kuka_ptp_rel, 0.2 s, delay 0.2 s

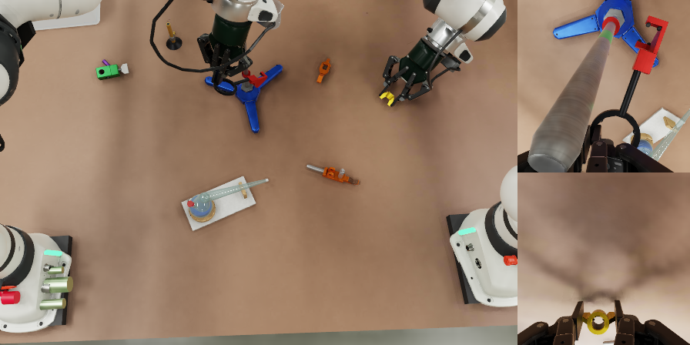R joints -5 31 9 -128 39 124 24, 393 -369 16, -42 55 -72, -79 -61 0, 38. L joints -28 37 -31 -83 15 90 -24, 369 73 196, -30 31 -90, -57 -82 -8, 9. Camera -185 -6 1067, 34 0 -94, -5 -100 -2

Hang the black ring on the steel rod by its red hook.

R: PTP_REL {A1 0.03, A2 0.01, A3 0.02, A4 0.04, A5 0.01, A6 0.00, A7 0.05}
R: GRIP(0.1)
L: PTP_REL {A1 -0.22, A2 0.08, A3 0.23, A4 0.26, A5 -0.10, A6 -0.13, A7 0.09}
L: GRIP(0.1)
